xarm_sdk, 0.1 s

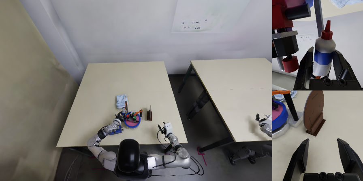R 287 -247 134, 86 35 -36, 37 -93 -1, 48. L 385 95 164, 88 -33 -33, 41 88 22, 32. Camera -65 -41 1072, 62 1 -79, 0 -100 -2
right.set_servo_cartesian([287.1, -246.6, 133.8, -178.0, -68.8, 19.9])
right.set_gripper_position(511)
left.set_servo_cartesian([384.7, 94.9, 164.0, 145.6, 66.6, 122.7])
left.set_gripper_position(342)

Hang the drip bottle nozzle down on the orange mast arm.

right.set_servo_cartesian([287.0, -246.6, 133.6, -178.0, -68.8, 20.0])
right.set_gripper_position(514)
left.set_servo_cartesian([384.0, 97.2, 160.6, 146.0, 66.0, 123.2])
left.set_gripper_position(470)
